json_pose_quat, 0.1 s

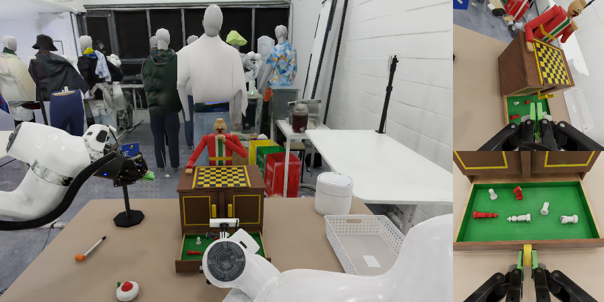R 354 -7 41, 73 3 -69, 4 -100 0, 13. L 462 207 280, 60 -60 -53, -11 -71 69, 0. Camera -309 -22 623, 94 0 -33, 0 -100 -1
{"right": {"position": [0.354, -0.007, 0.041], "rotation": [0.010, -0.918, -0.016, -0.396], "gripper": 0.013}, "left": {"position": [0.462, 0.207, 0.280], "rotation": [0.371, 0.870, 0.073, 0.316], "gripper": 0.000}}

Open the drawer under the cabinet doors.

{"right": {"position": [0.348, -0.007, 0.040], "rotation": [0.005, -0.920, -0.018, -0.391], "gripper": 0.035}}
